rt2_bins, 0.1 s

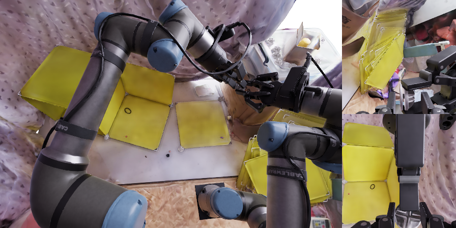R 359 -299 632, 61 61 -51, 78 -57 25, 35. L 368 -286 638, -37 -75 -55, -50 -34 80, 36. Camera 64 -7 1098, 41 -8 -91, -9 -99 5

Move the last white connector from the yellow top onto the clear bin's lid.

0 128 128 132 128 128 128 254 129 131 134 128 128 128 119
